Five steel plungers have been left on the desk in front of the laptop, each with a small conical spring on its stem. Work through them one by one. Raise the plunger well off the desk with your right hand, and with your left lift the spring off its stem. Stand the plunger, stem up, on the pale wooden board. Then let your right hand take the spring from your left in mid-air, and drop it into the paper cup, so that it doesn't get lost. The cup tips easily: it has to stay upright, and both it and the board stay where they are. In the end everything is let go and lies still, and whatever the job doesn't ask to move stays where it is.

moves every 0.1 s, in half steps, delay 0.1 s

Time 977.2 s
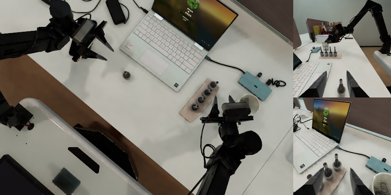C583 R563694278495530595600504504046 L469680308580500440440504420034

R431490512 L496502495
R431488512 L498502497
R429490512502504499500
R427492510
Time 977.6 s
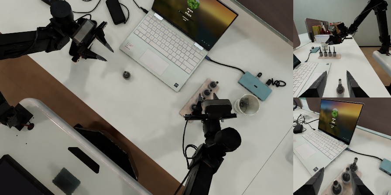C583 R549694280496531595600504503046 L469680307580500440440503420034

R430492511
R433492511503506500500
R430492511503506500500
R431492512
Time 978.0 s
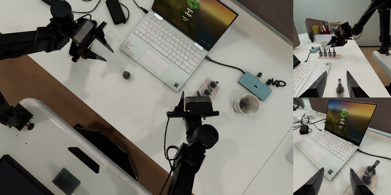C583 R535693282498531595600504501046 L469680307580500440440503420034

R433492511
R432494509502504499500
R432496509
R430496511501506502500
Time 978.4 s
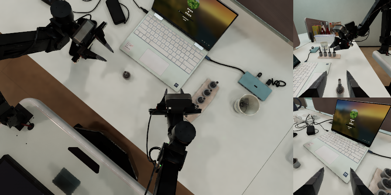C583 R520693284498532595600503501046 L468680307580500439440503420034

R430498511501506502500
R432498509
R434500510
R434502510503506500500
